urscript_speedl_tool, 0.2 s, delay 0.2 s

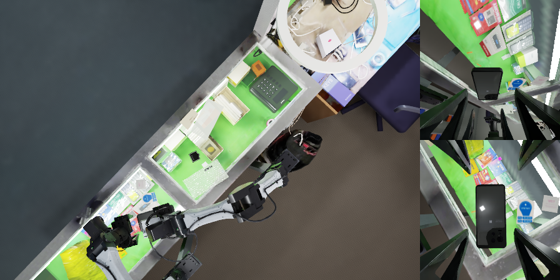R -209 1248 -279, -44 89 -14, -28 1 96, 80. L -320 1244 -304, 25 96 9, -30 -1 95, 78. Camera 1321, 0 100 4, 100 0 0

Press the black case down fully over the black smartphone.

speedl(in_tool([-0.009, 0.001, -0.021, 0.00, 0.00, 0.00]), a=5) # right
rq_move(46) # right
speedl(in_tool([0.021, 0.004, -0.021, 0.00, 0.00, 0.00]), a=5) # left
rq_move(48) # left
